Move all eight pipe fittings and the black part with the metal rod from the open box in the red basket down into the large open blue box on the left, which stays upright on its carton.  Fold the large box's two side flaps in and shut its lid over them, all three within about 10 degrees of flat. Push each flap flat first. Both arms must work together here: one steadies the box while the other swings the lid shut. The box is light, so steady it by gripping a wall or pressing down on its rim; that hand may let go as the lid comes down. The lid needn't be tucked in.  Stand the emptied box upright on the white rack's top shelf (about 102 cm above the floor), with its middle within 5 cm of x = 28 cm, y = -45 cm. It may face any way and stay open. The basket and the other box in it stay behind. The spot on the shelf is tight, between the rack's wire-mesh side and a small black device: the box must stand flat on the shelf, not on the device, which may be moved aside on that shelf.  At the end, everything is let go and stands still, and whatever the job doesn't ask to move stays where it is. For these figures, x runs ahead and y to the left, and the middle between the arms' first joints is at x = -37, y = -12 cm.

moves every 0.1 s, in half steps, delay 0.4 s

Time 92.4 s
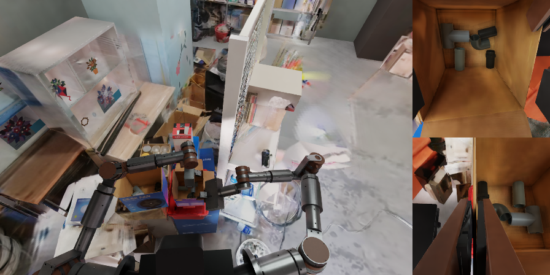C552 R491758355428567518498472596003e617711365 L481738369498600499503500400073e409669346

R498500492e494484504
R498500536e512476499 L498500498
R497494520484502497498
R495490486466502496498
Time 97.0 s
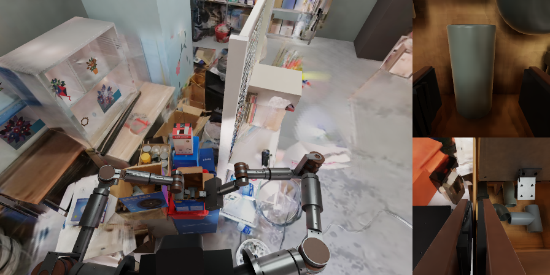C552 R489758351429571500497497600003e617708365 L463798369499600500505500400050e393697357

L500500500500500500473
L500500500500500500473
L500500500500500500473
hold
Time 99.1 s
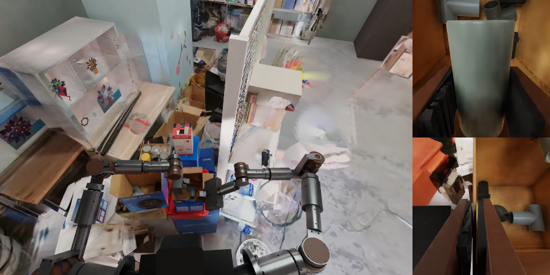C552 R489758351429571500497497600003e617708365 L465749368499600500508500400028e389671352

L381474516490434495490
L375492516490438495490
L377500516490442495490
L377500516492442494490
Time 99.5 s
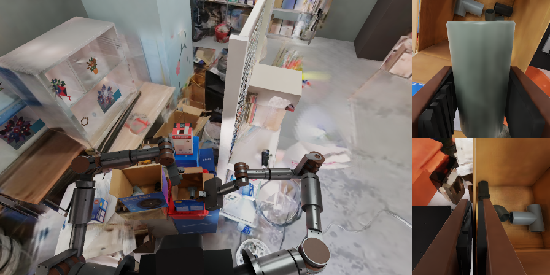C552 R489758351429571500497497600003e617708365 L455732369504600494545493411028e380662348

L409498509494456496490
L438498507496472498490
L468500504498486498490
L492500502
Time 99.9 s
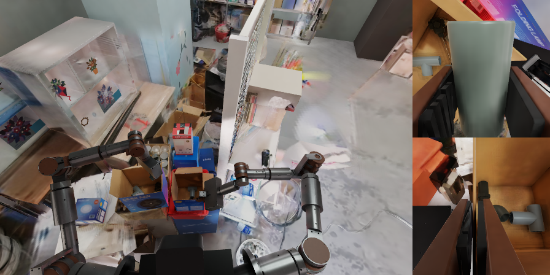C552 R489758351429571500497497600003e617708365 L429731372511599491579486441028e355661345

hold
hold
hold
L500526500
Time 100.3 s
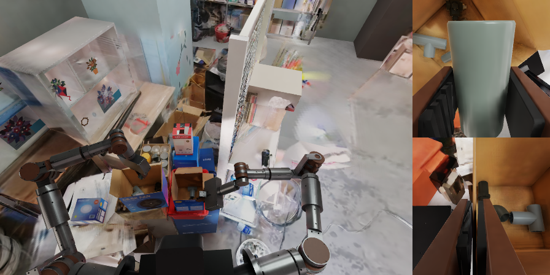C552 R489758351429571500497497600003e617708365 L421731374514599491586483452028e344663342

L500552500
L498584500
L498608500498498502490
L496620498
L498624498
L498624496
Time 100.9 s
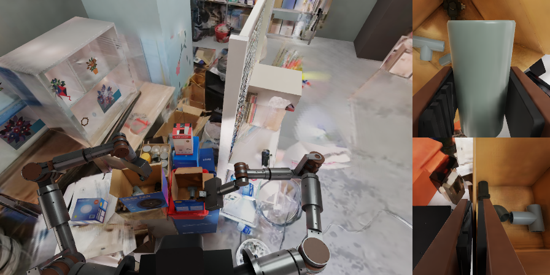C552 R489758351429571500497497600003e617708365 L422741374514599491586483452028e344667344

L496624496
L496620496
L498612496
L498586496e513534511
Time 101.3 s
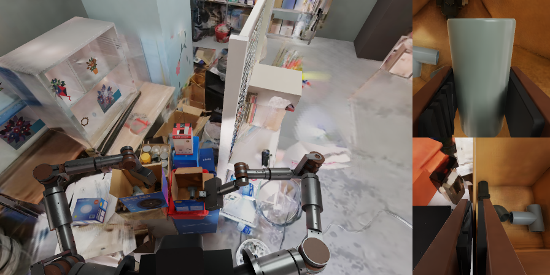C552 R489758351429571500497497600003e617708365 L422768374514599491586483452028e344678348

L498560496e512522509
L498544498
L500538498
L498522498500500500516
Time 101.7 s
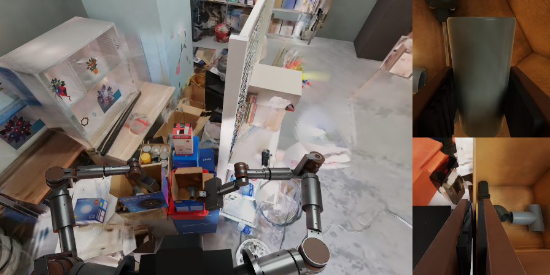C552 R489758351429571500497497600003e617708365 L421792374514599490587483453028e345690351

L498506498500500500516
L500500500500500500509
hold
hold
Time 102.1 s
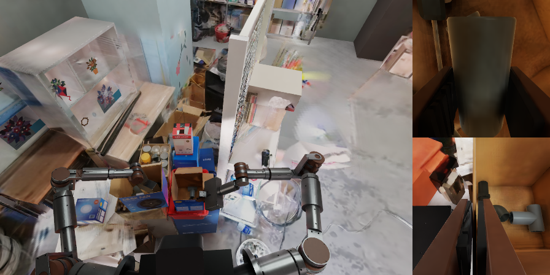C552 R489758351429571500497497600003e617708365 L421798374514599490587483453034e347693352

hold
L500478500
L500456500
L502426502
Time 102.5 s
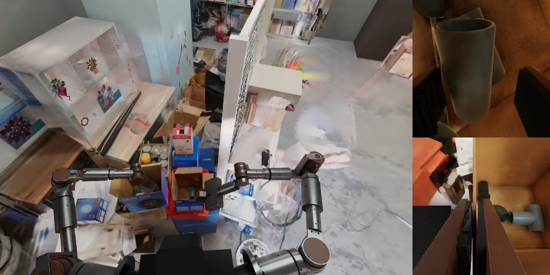C552 R489758351429571500497497600003e617708365 L421798374514599490587483453044e347692352

L500404502
L502392504
L504390504
L504388504502500500528
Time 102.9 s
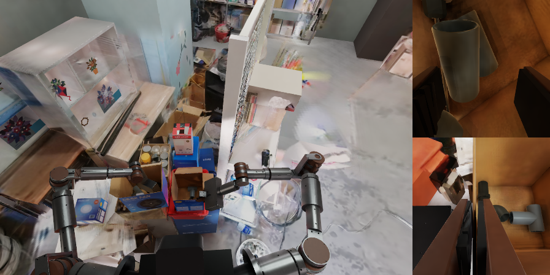C552 R489758351429571500497497600003e617708365 L421789373513599490587483453044e346688351

L502388504504500500528
L498388508508500506509
L493390512509500513500e521424477
L483400523511500513500
